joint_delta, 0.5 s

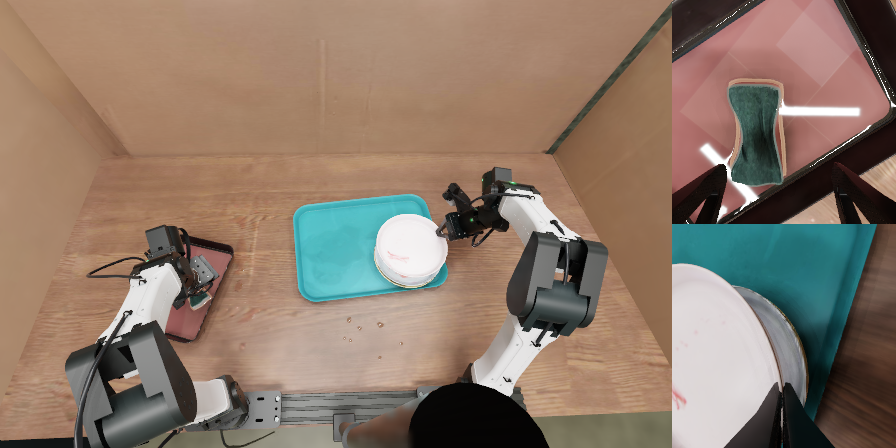R joints -13 115 83 -54 -29 -29, 399 -260 89, 17 45 -88, 33 -87 -38, 3. L joints 21 86 48 -34 -5 -20, 277 373 75, 24 18 -95, 67 -74 3, 70. Camera -1 37 847, 50 -2 -87, -3 -100 1

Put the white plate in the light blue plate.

R500500500500500500497 L519504492525482513501
